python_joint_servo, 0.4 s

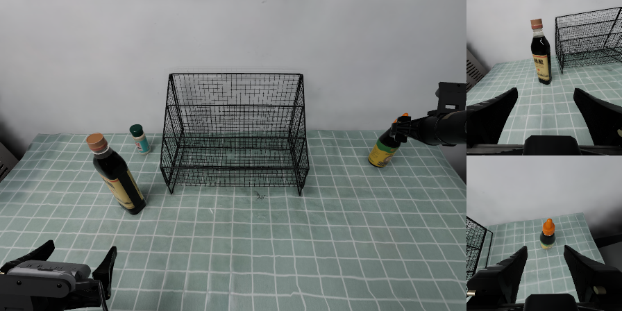R joints -14 91 -60 9 18 -11, 433 -383 175, 71 -11 -70, -16 -99 0, 66. L joints -1 1 1 -2 23 8, 173 293 145, 94 -1 -35, -6 -99 -14, 100. Camera 10 23 553, 69 1 -73, 0 -100 -2
right.servo_j([-0.240, 1.580, -1.052, 0.154, 0.306, -0.185])
right.gripper.move(0.066)
left.servo_j([-0.018, 0.021, 0.009, -0.034, 0.395, 0.134])
left.gripper.move(0.100)

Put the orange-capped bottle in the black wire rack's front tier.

right.servo_j([-0.252, 1.649, -1.138, 0.166, 0.330, -0.205])
right.gripper.move(0.065)
